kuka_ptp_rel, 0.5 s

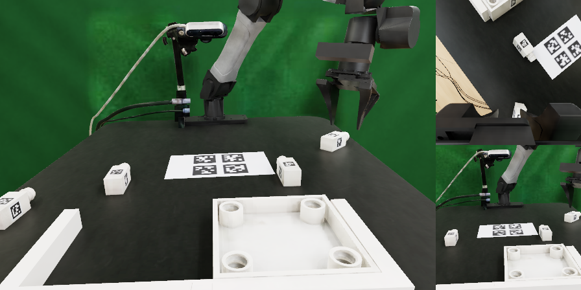R joints 41 127 112 -74 19 79, 330 269 74, 23 -24 -94, -61 -79 6, 50. Camera 982 -15 251, -95 2 -31, 3 100 -3

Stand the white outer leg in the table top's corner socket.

PTP_REL {A1 -0.30, A2 -4.45, A3 -8.53, A4 2.27, A5 -7.73, A6 4.78}
